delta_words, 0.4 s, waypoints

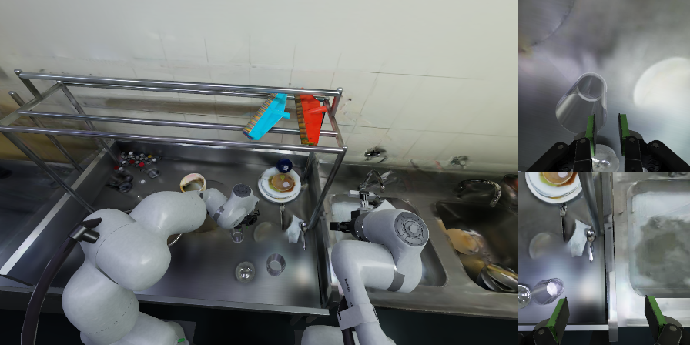R 327 698 369, 2 88 48, 100 0 -6, 87. L -63 984 517, -3 100 9, 97 1 23, 29. Camera 1096, 1 74 67, 100 -2 0

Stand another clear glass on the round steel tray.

R open 1 L left 4 down 47 tipaway 1 close 1
